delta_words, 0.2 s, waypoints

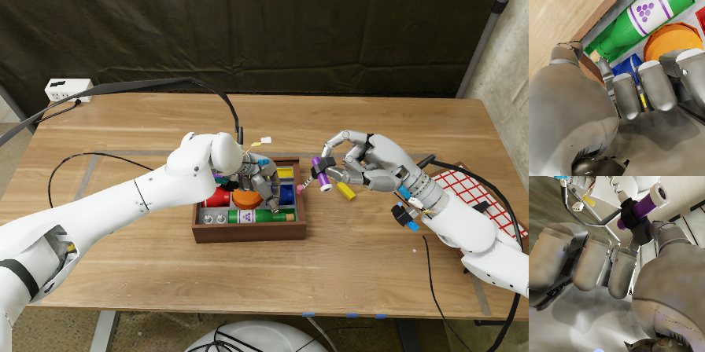R 105 508 401, -97 6 -25, 25 19 -95, 12, tips -59 -154 224, -57 -175 225, -31 -147 129, -10 -149 125, 9 -156 118. L 24 779 482, 19 85 -49, 4 49 87, 26, tips -51 147 218, -49 181 218, -20 149 122, 1 151 118, 20 157 110. Camera 889, 0 80 59, 100 0 0

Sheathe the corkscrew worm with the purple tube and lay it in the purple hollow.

R down 1 near 1 tipaway 0 close 12t500500500i500500500m500500500l500500500 L left 10 up 15 near 5 tipnear 5 ccw 3 tipright 8 open 3t500500500i500500500m500500500
